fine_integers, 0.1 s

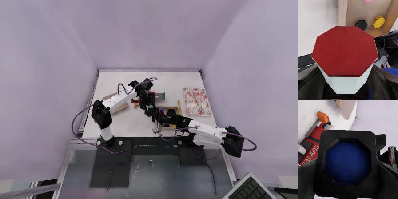R 183 -12 179, 31 86 -40, 0 42 91, 76. L 215 -6 177, 0 -40 -92, 8 -92 40, 63. Camera -164 14 945, 51 -1 -86, 0 -100 1
18332,-1238,17870,2383,24129,15447,7613,21541,-629,17739,27320,1032,-273,6292

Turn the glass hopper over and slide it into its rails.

18387,-1211,17951,2423,24123,15485,6470,21545,-629,17934,27324,914,-298,4308
